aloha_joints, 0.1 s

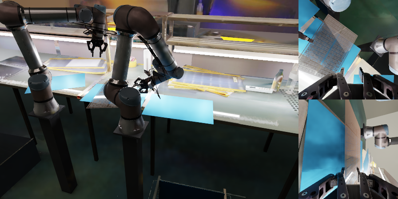R joints 58 -75 129 -92 -50 -62, 365 -171 50, -16 86 -48, -8 47 88, 35. L joints 38 -98 100 -80 -92 -90, 329 82 289, -14 14 -98, -61 76 20, 45. Camera -898 -696 743, 83 26 -50, 31 -95 0
[0.663, -1.715, 1.752, -1.401, -1.605, -1.574, 0.52, 1.007, -1.309, 2.258, -1.611, -0.877, -1.085, 0.40]

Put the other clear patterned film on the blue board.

[0.663, -1.715, 1.752, -1.401, -1.605, -1.574, 0.52, 0.943, -1.389, 2.285, -1.687, -0.952, -1.035, 0.52]
